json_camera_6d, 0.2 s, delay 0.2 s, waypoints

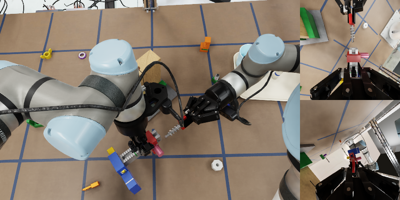R 103 66 670, -80 57 -18, 46 39 -80, 11. L -26 127 607, 13 64 76, 55 59 -59, 27. Camera 809, -4 -41 -91
{"right": {"position": [0.103, 0.066, 0.670], "rotation": [0.389, 0.723, 0.570, 0.455, 0.387, -0.802], "gripper": 0.011}, "left": {"position": [-0.026, 0.127, 0.607], "rotation": [0.827, -0.492, 0.273, 0.548, 0.595, -0.588], "gripper": 0.027}}

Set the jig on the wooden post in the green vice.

{"right": {"position": [0.093, 0.075, 0.668], "rotation": [0.380, 0.719, 0.582, 0.462, 0.398, -0.793], "gripper": 0.000}, "left": {"position": [-0.026, 0.127, 0.607], "rotation": [0.826, -0.493, 0.271, 0.548, 0.597, -0.586], "gripper": 0.000}}
